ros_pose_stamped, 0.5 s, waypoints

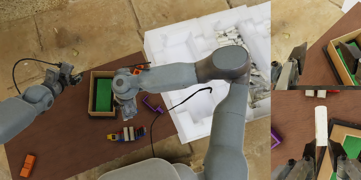R 382 -35 292, 0 8 -100, 3 100 8, 19. L 596 114 352, 54 -46 -71, -65 -76 1, 52. Camera 98 -5 1447, 29 -9 -95, -29 -96 0
right_pose: {position: {x: 0.3819, y: -0.0352, z: 0.2917}, orientation: {x: -0.016, y: -0.999, z: -0.039, w: 0.002}}
right_gripper: {position: 0.0186}
left_pose: {position: {x: 0.5960, y: 0.1137, z: 0.3522}, orientation: {x: 0.867, y: -0.317, z: 0.359, w: 0.134}}
left_gripper: {position: 0.0519}

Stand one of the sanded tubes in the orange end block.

right_pose: {position: {x: 0.4652, y: -0.0962, z: 0.2930}, orientation: {x: 0.066, y: -0.960, z: -0.066, w: -0.263}}
right_gripper: {position: 0.0000}
left_pose: {position: {x: 0.5962, y: 0.1139, z: 0.3522}, orientation: {x: 0.868, y: -0.316, z: 0.360, w: 0.134}}
left_gripper: {position: 0.0525}
